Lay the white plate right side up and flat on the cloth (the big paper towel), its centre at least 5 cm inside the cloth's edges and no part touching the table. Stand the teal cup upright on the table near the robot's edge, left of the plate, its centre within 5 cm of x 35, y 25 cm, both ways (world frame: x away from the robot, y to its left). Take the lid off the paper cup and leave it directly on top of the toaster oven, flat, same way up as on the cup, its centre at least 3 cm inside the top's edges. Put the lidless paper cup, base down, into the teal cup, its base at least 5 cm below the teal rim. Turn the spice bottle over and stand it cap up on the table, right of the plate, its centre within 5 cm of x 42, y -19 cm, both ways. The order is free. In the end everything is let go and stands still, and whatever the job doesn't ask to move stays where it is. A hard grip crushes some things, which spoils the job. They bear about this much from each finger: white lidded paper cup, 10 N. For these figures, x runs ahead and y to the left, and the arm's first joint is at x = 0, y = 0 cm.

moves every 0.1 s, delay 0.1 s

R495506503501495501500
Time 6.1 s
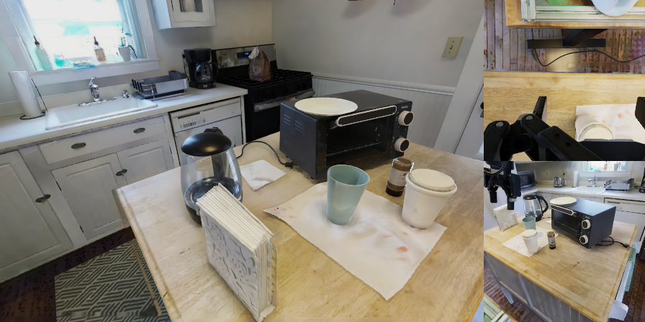C529 R634530337504596473420486442088e661446241

R490512507503490502500
R481523514505480504500
R474533519507472505500
R468542523509465505500
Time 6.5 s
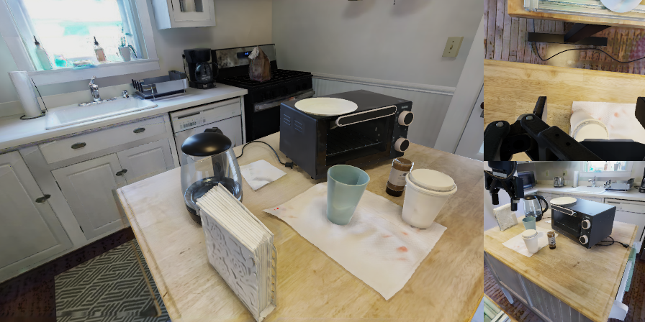C529 R629534340504597477429486431088e661446243

R465547526510461506500
R463550527510458506500
R463550528510457507500
R467546527510460506500
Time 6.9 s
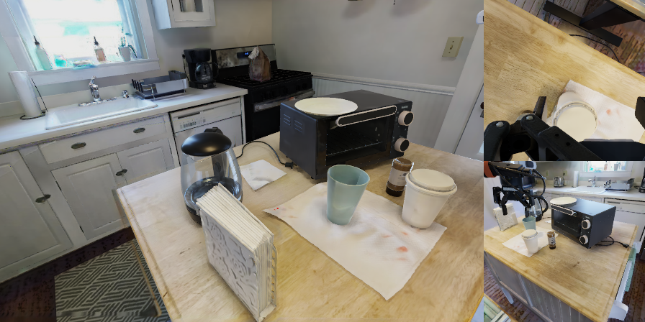C529 R619547347504599487458490410088e661444249

R470542525509463506500
R477532520507471504500
R483524516506477503500
R491514512504485502500
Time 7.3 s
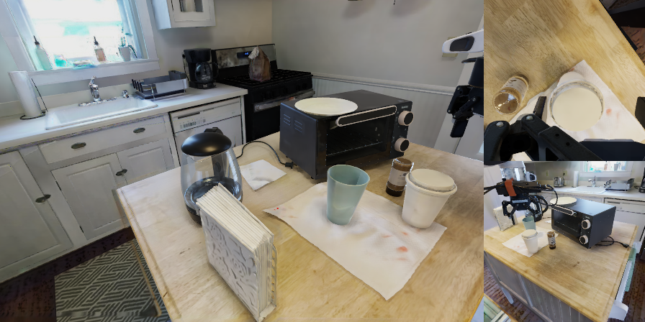C529 R609560353501600497494497400088e658442258

R496506508503491501500
R499502506502495501500
R500499505502497501500
R500499504502497501500
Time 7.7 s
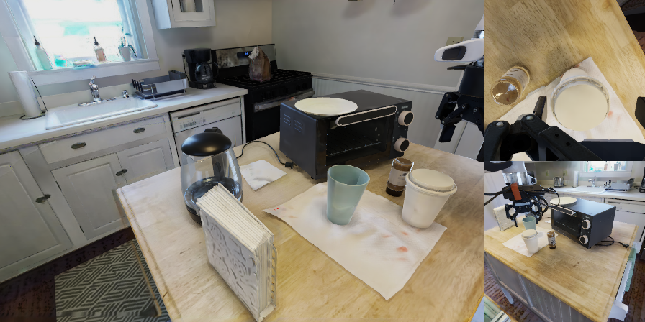C529 R608562355501600498500498400088e657442261

R500499504502497501500
R500499503
hold
hold
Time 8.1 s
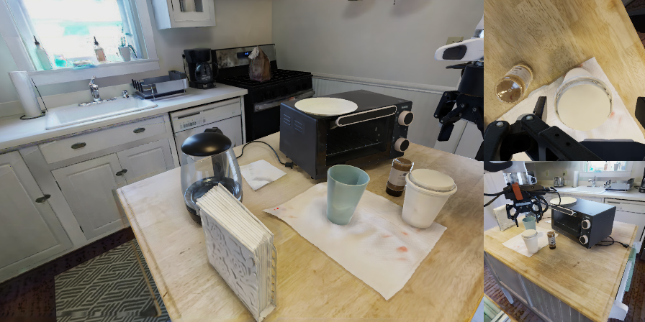C529 R608561356501600500502500400088e657442261

hold
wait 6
R502510498
R503521498
R505532498
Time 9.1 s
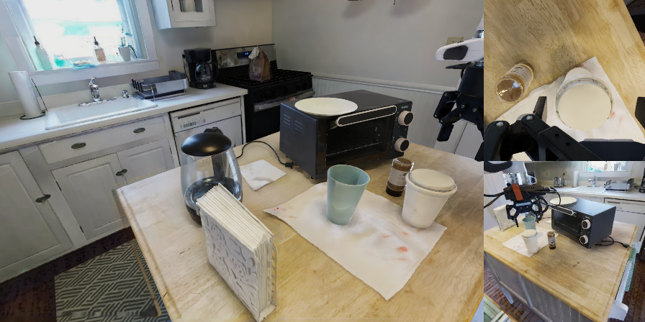C529 R608562356500600500502500400088e657442261

R505540499
R504541501
R503539502
R499534503
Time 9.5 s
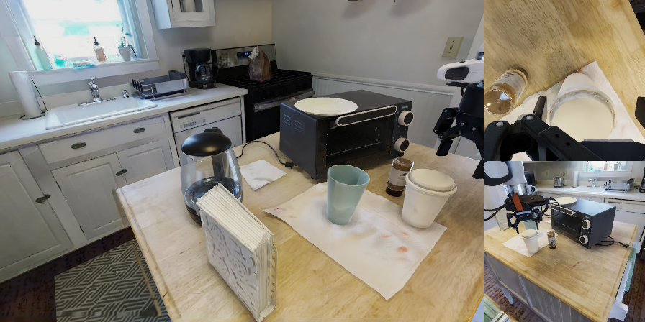C529 R609571354498600501502501400088e655441264

R495529504
R491522504
R487516504
R490510504
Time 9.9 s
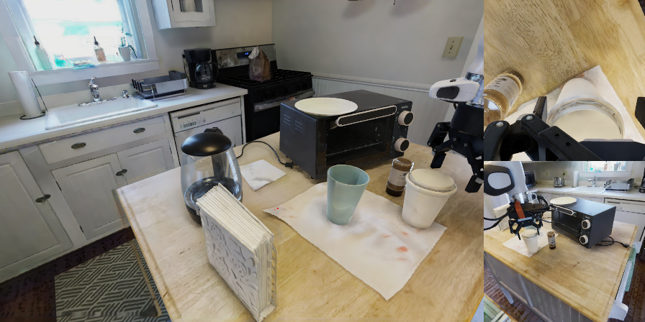C529 R608578354500600501504501400088e650441269

R493507504
R497504505498503499500
R497504505498503499500
R498504505498503499500
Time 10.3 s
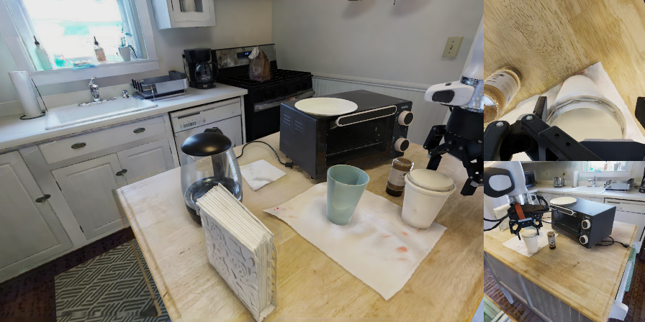C529 R606580354499600501504501400088e649441271

R498504505498503499500
R498504504
R498504503
R499503501
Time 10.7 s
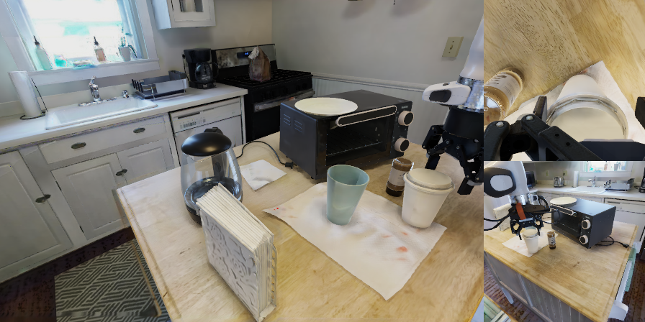C529 R606580355499600500501500400088e647441272

R500502499
hold
R500497500
R500496500
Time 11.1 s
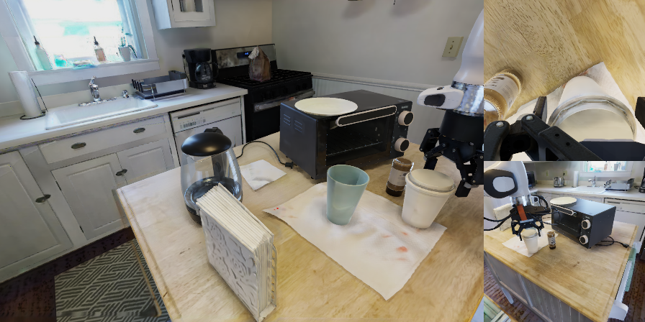C529 R606581355501600499502499400088e645441274

R500496499
R501497498
R501497498
R501497498
R501497498
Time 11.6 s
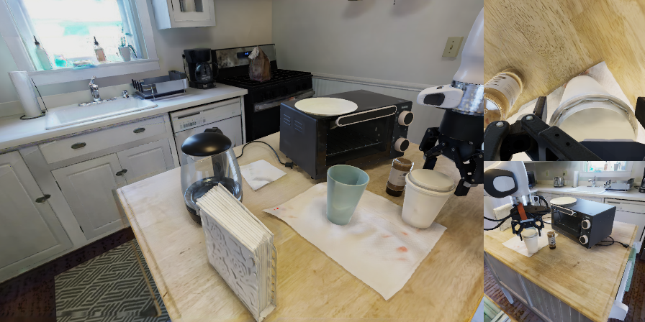C529 R606581355501600500502500400088e645441274

R501498498
R499499498
R497500498
R497501498500500500485
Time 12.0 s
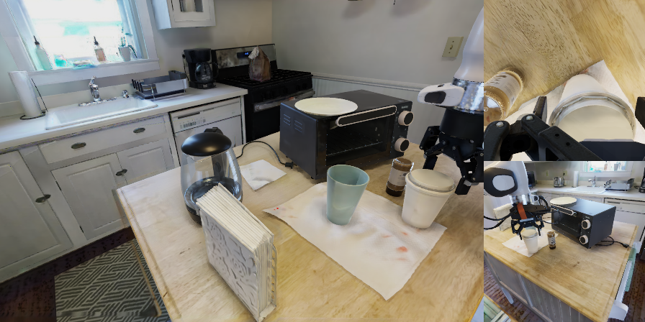C529 R605580355500600500502500400088e646441273

R497502498500500500485
R498502498500500500487
R499502498500500500494
R499502499500500500494
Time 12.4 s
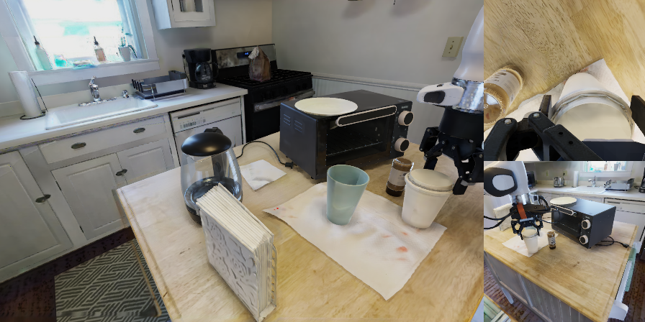C529 R605580355500600500502500400080e647441272

R499502499500500500494
R499502499
R499502499
R499502499
R500502499
R500502499
R500502499
R500502499
R500502499
R500502499
R500495499
R500488499
R500477499
R500466500
R501452509501503500490
R503441518501505500490
R504437538502510499490
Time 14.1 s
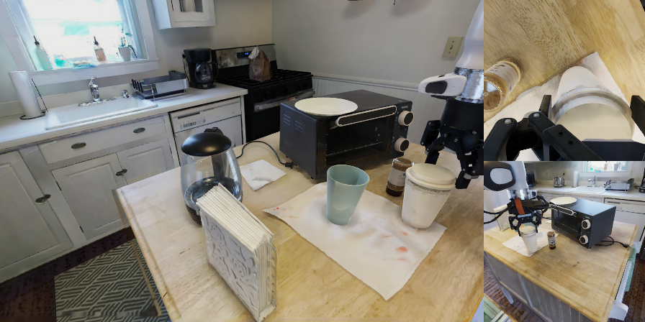C529 R603572355499600498501498400080e650441269

R505438553502514498490
R505442565501518498490
R503447570500519498490
R502454576499521497490
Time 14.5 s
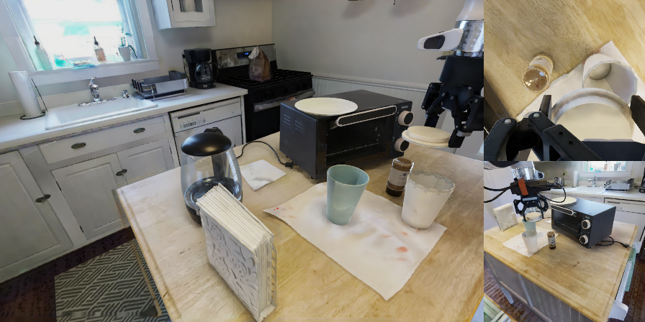C529 R603554369497600501486501401080e650441268

R502461581498522496490
R502471586498523496490
R502478590498523496490
R502487593497524495490
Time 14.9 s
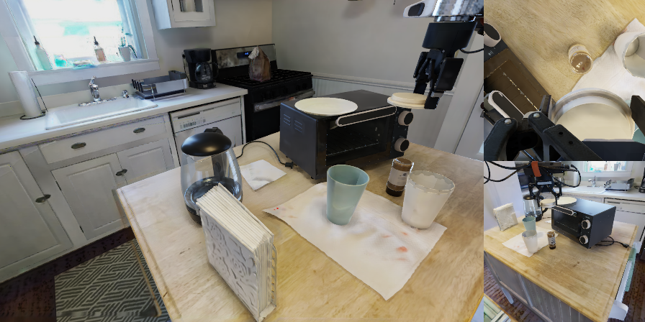C529 R603542389496600502464500407080e641442279

R502494594497524495490
R502499589498522495490
R502501582498520495490
R502502566498516495490
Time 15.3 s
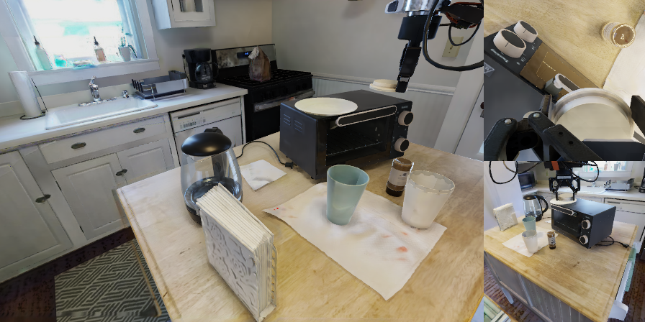C529 R603541411496600501444499417080e628447294

R502500553498513496490
R503497536499508496490
R504495524499505497490
R504494515499503497490
